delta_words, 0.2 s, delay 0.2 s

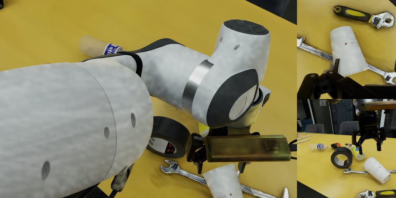R 155 662 255, -1 95 -31, -100 -2 -3, 88. Camera 796, 0 83 56, 100 0 0

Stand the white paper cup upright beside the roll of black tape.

R right 21 down 24 near 3 tipnear 2 ccw 8 tipright 1
